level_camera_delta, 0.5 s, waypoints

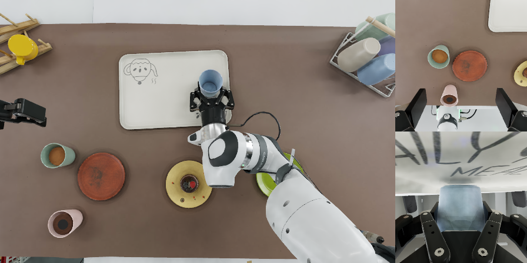R 45 819 262, -6 32 94, -100 -4 -6, 68. L -362 535 82, 4 99 -12, 100 -3 4, 88. Camera 862, 1 99 12, 100 -1 0

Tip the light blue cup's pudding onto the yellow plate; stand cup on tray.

R494506506502497498466 L500500500500500500501
